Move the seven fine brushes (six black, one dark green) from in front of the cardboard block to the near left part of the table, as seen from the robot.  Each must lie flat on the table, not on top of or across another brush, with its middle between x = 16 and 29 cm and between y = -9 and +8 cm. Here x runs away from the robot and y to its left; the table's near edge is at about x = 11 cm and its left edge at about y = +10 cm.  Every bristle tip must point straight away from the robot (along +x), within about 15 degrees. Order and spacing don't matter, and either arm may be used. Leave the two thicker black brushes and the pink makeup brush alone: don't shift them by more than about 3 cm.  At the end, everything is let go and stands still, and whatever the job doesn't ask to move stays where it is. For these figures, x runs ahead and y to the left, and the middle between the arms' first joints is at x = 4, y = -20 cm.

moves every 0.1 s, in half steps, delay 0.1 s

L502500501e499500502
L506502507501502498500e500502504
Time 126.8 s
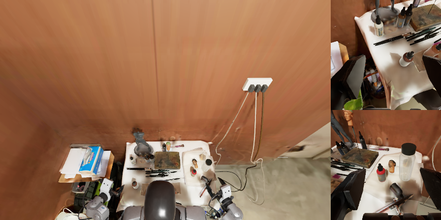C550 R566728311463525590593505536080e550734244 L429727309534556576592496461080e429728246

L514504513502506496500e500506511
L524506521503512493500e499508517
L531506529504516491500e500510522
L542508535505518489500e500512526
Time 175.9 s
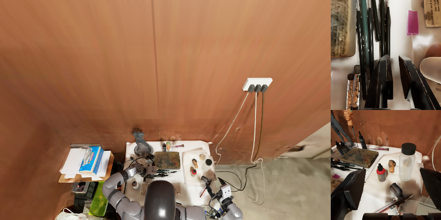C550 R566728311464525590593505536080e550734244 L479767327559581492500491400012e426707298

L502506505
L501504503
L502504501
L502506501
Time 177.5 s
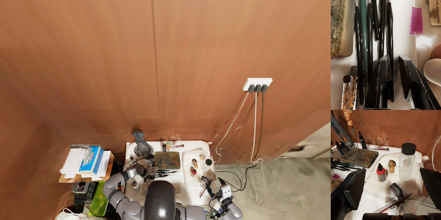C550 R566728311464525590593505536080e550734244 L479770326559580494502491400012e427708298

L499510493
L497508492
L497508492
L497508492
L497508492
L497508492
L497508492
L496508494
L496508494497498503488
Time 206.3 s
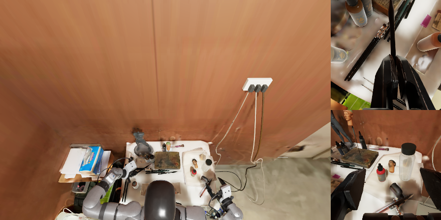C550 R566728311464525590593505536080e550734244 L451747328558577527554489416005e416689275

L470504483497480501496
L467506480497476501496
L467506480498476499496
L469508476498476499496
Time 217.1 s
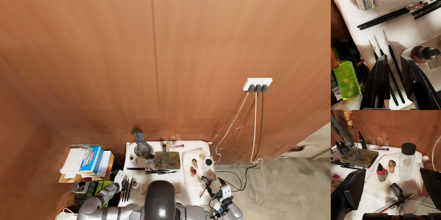C550 R566728311464525590593505536080e550734244 L436752318532578553590492456017e419678266

L514488539502516501500
L511488535504514502500
L517490531504514500500
L522490529504516502500
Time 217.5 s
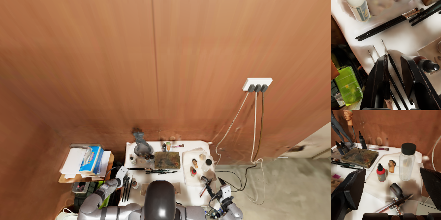C550 R566728311464525590593505536080e550734244 L438751323537579550586492450017e418681268

L529490530504516502500
L529490530504516502500
L529488530504516500500
L525488528506516501500
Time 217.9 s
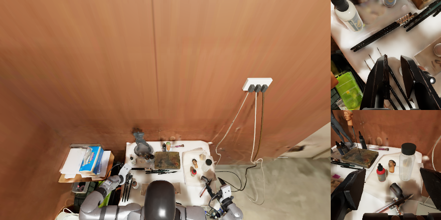C550 R566728311464525590593505536080e550734244 L443751327541579546581491443017e417685271

L527490524506514501500
L530492521506514502500
L534490521506514501500
L534490521506516502500
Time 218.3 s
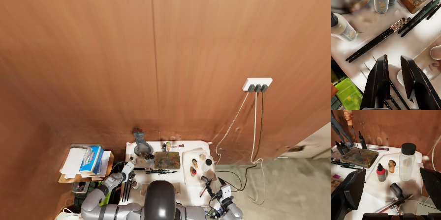C550 R566728311464525590593505536080e550734244 L448751329545578543576491436017e416688273

L537490520506516501500
L533490519506514501500
L532492516506512501500
L534492517506512501500
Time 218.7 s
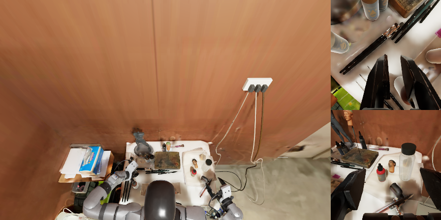C550 R566728311464525590593505536080e550734244 L453752330548579539571491430017e416692276

L539492515506514501500
L539490515506514501500
L539490515506516501500
L538490514506514501500
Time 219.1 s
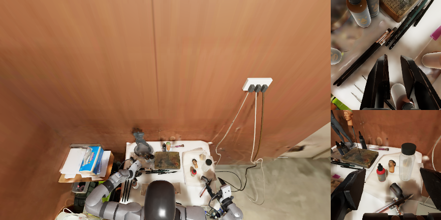C550 R566728311464525590593505536080e550734244 L459752331551579535566491426017e416695279

L536490513506514501500
L537490511507512499500
L540490513507514499500
L541492511507514499500
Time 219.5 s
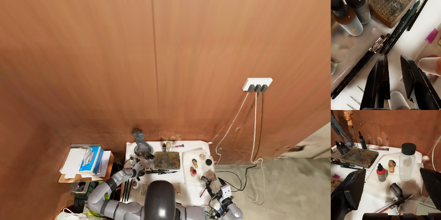C550 R566728311464525590593505536080e550734244 L464753331553579532561491421017e417698283

L541492511506514501500
L533494510506512501500
L535492509506512501500
L537492511506512501500
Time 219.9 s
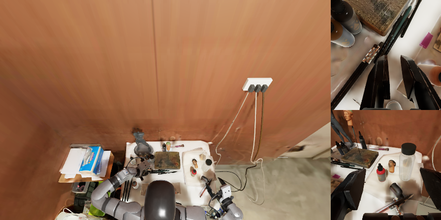C550 R566728311464525590593505536080e550734244 L470754332555578528555491417017e418701286

L539492510507512499500
L539492510505512498500
L537492511507512499500
L537492511506512501500
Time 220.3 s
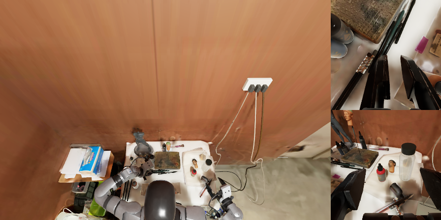C550 R566728311464525590593505536080e550734244 L476754332557578525549491414017e420703290

L535492510506512501500
L537492509506512501500
L539494510507512499500
L539494510507512499500
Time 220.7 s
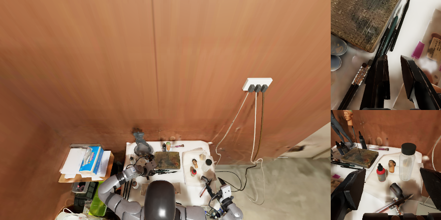C550 R566728311464525590593505536080e550734244 L482755332558578521544492410017e423705294

L538492512507512499500
L537490511507512499500
L537492511507512499500
L537494509507512499500
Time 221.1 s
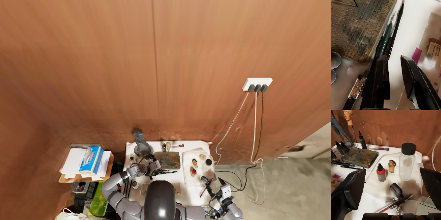C550 R566728311464525590593505536080e550734244 L487756332559578518538492408017e426707298

L539494510507512499500
L539494510507512499500
L541494511507512499500
L535492510508510497500
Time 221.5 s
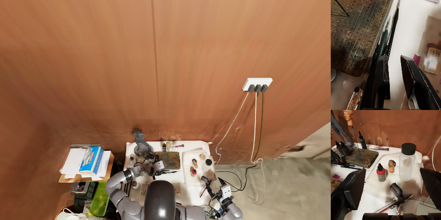C550 R566728311464525590593505536080e550734244 L492758332560579515532493406017e430709301

L533492510508510497500
L537492509508512497500
L544492508508514497500
L544492510508514497500
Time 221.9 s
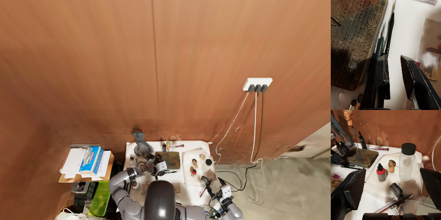C550 R566728311464525590593505536080e550734244 L498760332561579511526494404017e433711304

L532490511508510497500
L532490511508508497500
L532490511508508497500
L537490509509510495500
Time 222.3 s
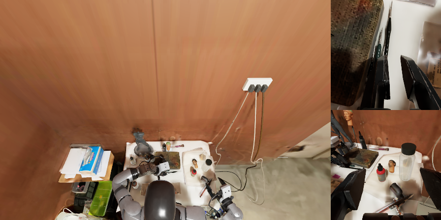C550 R566728311464525590593505536080e550734244 L501762332561579509523494403017e437712306

L535490510509510495500
L528486510508508497500
L526488511506506496500
L524490510506506496500
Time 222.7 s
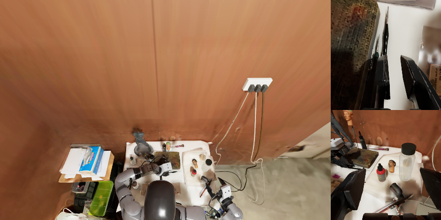C550 R566728311464525590593505536080e550734244 L505763332561579508519495402017e440713307

L527492509506508496500
L527490509507508494500
L525488508507506494500
L522484509509504495500
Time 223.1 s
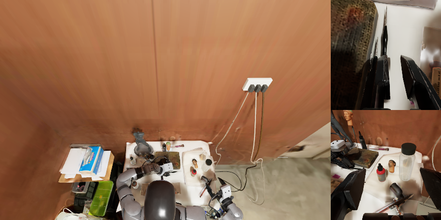C550 R566728311464525590593505536080e550734244 L506765332561579506517495402017e441714308

L521488507506504496500
L520490509506504496500
L520490509506504496500
L518490508506504496500
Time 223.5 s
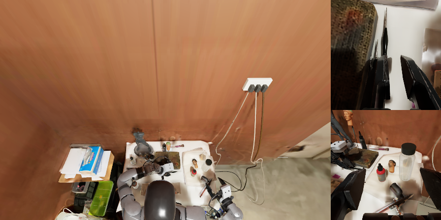C550 R566728311464525590593505536080e550734244 L508766332561579507516496401017e443714308

L519490506506504496500
L518490508506504496500
L519492506504504495500
L517492507504504495500
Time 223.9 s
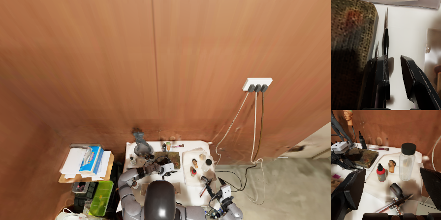C550 R566728311464525590593505536080e550734244 L508767333561579507516496401017e443715308

L517492507504504495500
L517492507504504495500
L517492505504504495500
L515492506505504493500
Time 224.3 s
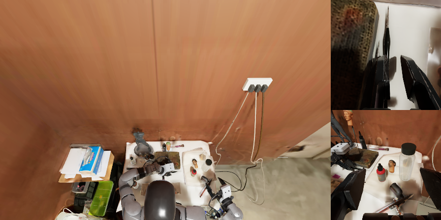C550 R566728311464525590593505536080e550734244 L508768333561579506515496401017e444716308

L515490506505504493500
L515488506504502495500
L513488505
L514488504
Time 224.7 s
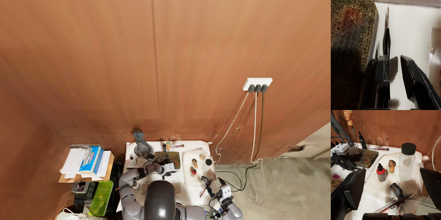C550 R566728311464525590593505536080e550734244 L509769333562578506515496401017e444716308

L512488503
L512488503
L512486503
L512486503
L512488503
L512488503503504497500
L512486503
L512486503
L513488505
L513488505
L513488505
L512488503
L512486503
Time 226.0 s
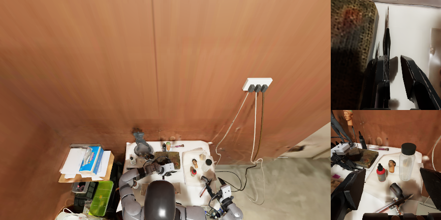C550 R566728311464525590593505536080e550734244 L509769333562578506514496401017e444716308

L510488502
L510488502
L513484505
L517480507
L519480510
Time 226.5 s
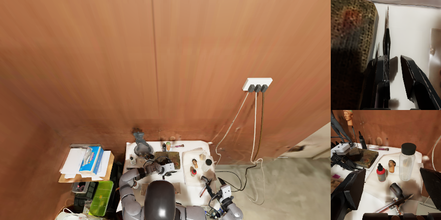C550 R566728311464525590593505536080e550734244 L509768333562578506514496401017e445716308

L519480512
L517482512
L514486508
L515490506
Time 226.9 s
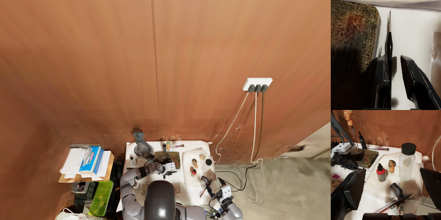C550 R566728311464525590593505536080e550734244 L510768334561579506514497401017e446716309

L513488505504500495500
L513490505504500495500
L512492503
L512492503
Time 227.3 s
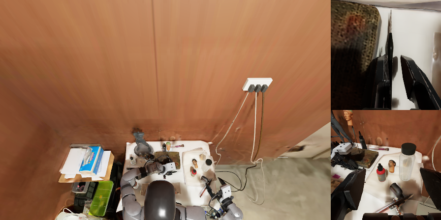C550 R566728311464525590593505536080e550734244 L511768334562579506514497401017e447716309

L512494503
L510494502
L512496498
L512494498
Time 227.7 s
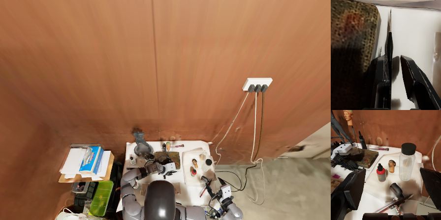C550 R566728311464525590593505536080e550734244 L511770334562578506515496401017e447716309

L512492498
L513492499504504495500
L512494497503504497500
L512496497
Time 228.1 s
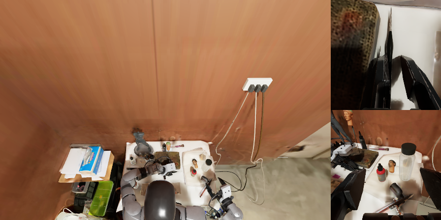C550 R566728311464525590593505536080e550734244 L511770334562578507515497401017e447717309

L510496498
L510496498
L507496499
L507496499
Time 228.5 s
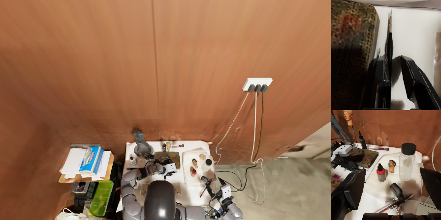C550 R566728311464525590593505536080e550734244 L511770334562578507514498401017e447717309

L507494499
L507496499
L507496499
L507496499
L505496498
L505496498501502498482
L505496498501502498482
L504496500501500498493
L504496500501500498495
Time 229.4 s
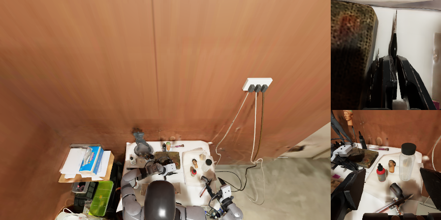C550 R566728311464525590593505536080e550734244 L512770334563578507514497401006e447717309

L504496500501500498495
L504496500501500498495
L504484500
L504474500
L504464495
L508456497
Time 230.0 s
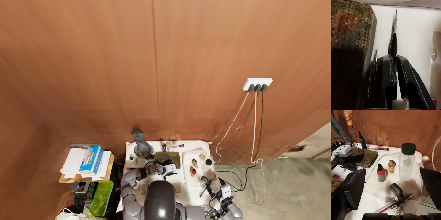C550 R566728311464525590593505536080e550734244 L511769333562578506514497401006e446717309

L510466498
L508476501
L507484505
L508484508
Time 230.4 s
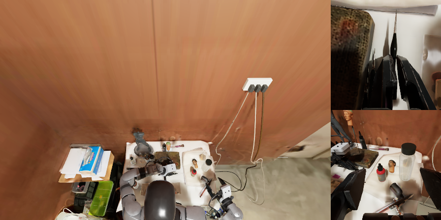C550 R566728311464525590593505536080e550734244 L511766332562578506514497401006e446715309

L508484508
L508484508
L508484508
L508484508
L508484508
L507488505
L504494502
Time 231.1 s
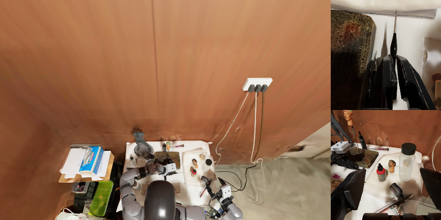C550 R566728311464525590593505536080e550734244 L512765332563578507514498401006e446715309

L502496501
L502496501
hold
hold
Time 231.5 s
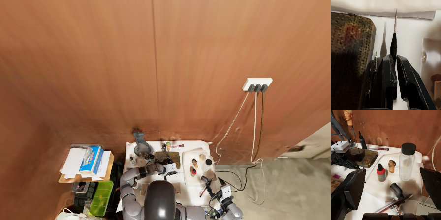C550 R566728311464525590593505536080e550734244 L512765332563577507514498401006e445714309

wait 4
L481480498498492499495
L465460496494484499495
L444450489489474500495
L439448480486472496495
L448462480488476497495
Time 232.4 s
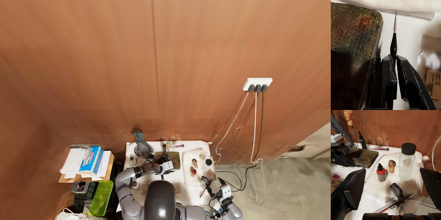C550 R566728311464525590593505536080e550734244 L505758333562578512525495403006e439711307

L463476480491482496495
L475486483491488496495
L471488487493486497495
L472488488492488499495
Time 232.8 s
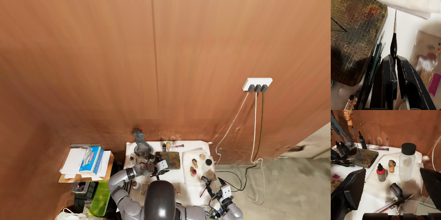C550 R566728311464525590593505536080e550734244 L497753331562577516536491407006e432708303

L473490486492488499495
L472492488492486499495
L471492487493484497495
L471494486493484497495
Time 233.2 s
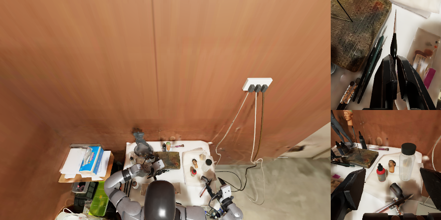C550 R566728311464525590593505536080e550734244 L492750330561577519544487411006e427705299

L471492486493484497495
L473490486493484495495
L475492487493486497495
L475494487493486495495
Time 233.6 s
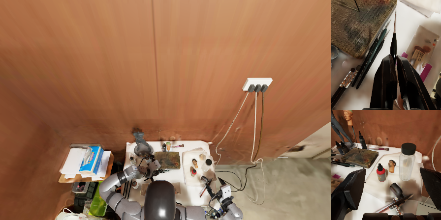C550 R566728311464525590593505536080e550734244 L487748328560577523551485415006e423703295

L476496485492484494495
L470498483492482494495
L472496484492482494495
L474498485493482497495
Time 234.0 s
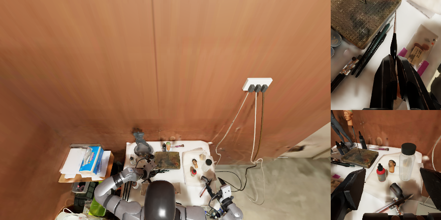C550 R566728311464525590593505536080e550734244 L482747326559576526559482421006e420701290

L475498483493480495495
L474500480492478494495
L471500481492478494495
L476500481492478492495
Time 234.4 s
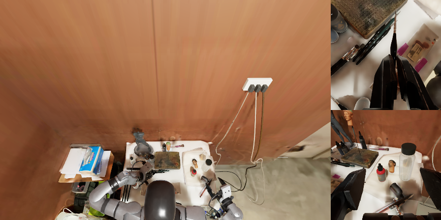C550 R566728311464525590593505536080e550734244 L476746324557576531567478429006e417697284

L480502485493484495495
L479504482493482495495
L478506480493480495495
L471508477493476495495
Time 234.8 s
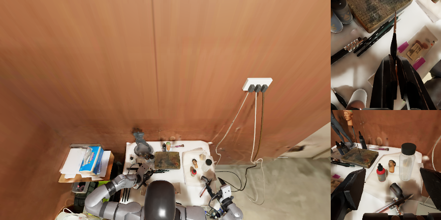C550 R566728311464525590593505536080e550734244 L473745322555575536574476437006e416692278

L474508474492478492495
L481508479493484495495
L482512477493482495495
L481516474493480495495
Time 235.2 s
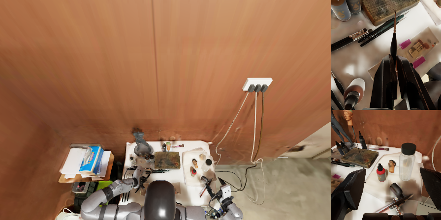C550 R566728311464525590593505536080e550734244 L468744319553574541579473445006e416686272

L471520470492476494495
L473520471493476495495
L482518477495482496495
L486522477495484496495
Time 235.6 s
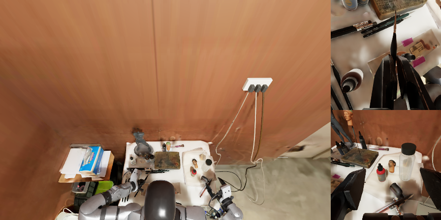C550 R566728311464525590593505536080e550734244 L465746316550573546585470456006e418682269

L487530475494484498495
L483536469494480498495
L485536468494480498495
L487534469495480496495
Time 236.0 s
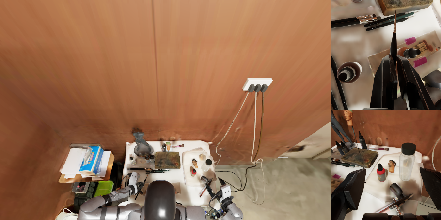C550 R566728311464525590593505536080e550734244 L463749313547572551588468464006e417682269

L492536468495482496495
L495538470494484498495
L496540468496484498495
L494540469496484500495
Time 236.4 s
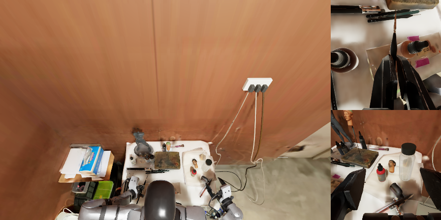C550 R566728311464525590593505536080e550734244 L463753310544570556590465473006e416686270

L492532473496488500495
L494532473495486502495
L495536470494484504495
L502538466494484504495
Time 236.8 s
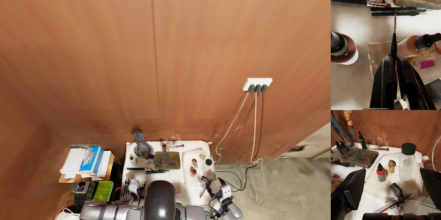C550 R566728311464525590593505536080e550734244 L463758308540569560591465480006e415693271

L497532471494488504495
L499528471492486508495
L500528470491482511495
L505528467491482511495
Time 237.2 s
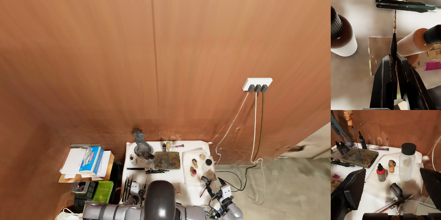C550 R566728311464525590593505536080e550734244 L463762306532570564594467489006e415701272

L504524469492484509495
L503522473491488511495
L502524475490488513495
L503524473488490512495
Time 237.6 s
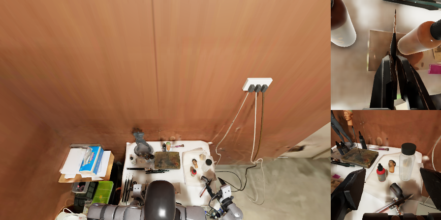C550 R566728311464525590593505536080e550734244 L465764305521573565596472500006e416709272

L503520477491492511495
L500518478492494509495
L500518478493498506495
L500516480495500502495
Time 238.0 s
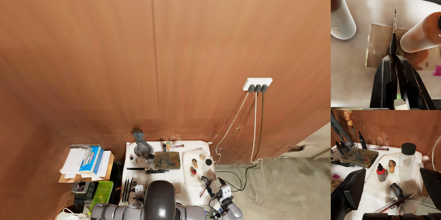C550 R566728311464525590593505536080e550734244 L465767304513575564597478506006e417715272

L500516480495502502495
L502516479494502499495
L503516477494502499495
L503516477494502499495
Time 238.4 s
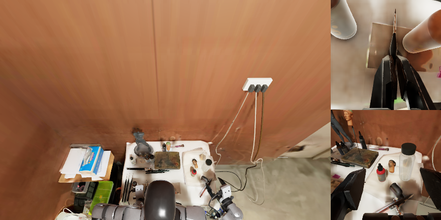C550 R566728311464525590593505536080e550734244 L465768305512575565598479506006e418716273

L503516477494502499495
L502516479494502499495
L503516477492502499495
L501518477492502499495
